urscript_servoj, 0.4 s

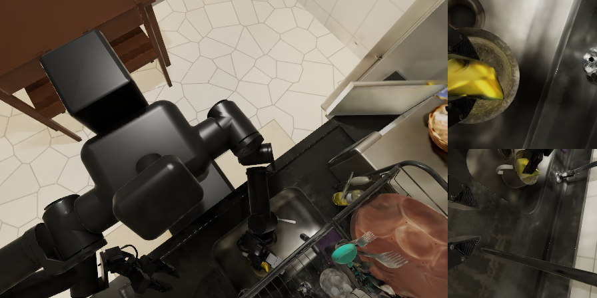R joints 2 -91 67 -141 -51 -9 -38, 253 -205 173, 68 32 -67, 42 -91 0, 36. L joints -8 19 -31 -92 74 31 58, 425 120 -10, 43 0 -90, 31 -94 14, 44. Camera 198 63 1181, -25 17 -95, 57 82 0
servoj([0.0379, -1.5886, 1.1751, -2.4642, -0.8895, -0.1640, -0.6696]) # right
rq_move(165) # right
servoj([-0.1455, 0.3313, -0.5404, -1.6050, 1.2936, 0.5331, 1.0048]) # left
rq_move(146) # left

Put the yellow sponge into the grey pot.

servoj([-0.1477, 0.3261, -0.5474, -1.5795, 1.2792, 0.5198, 0.9801]) # left
rq_move(163) # left
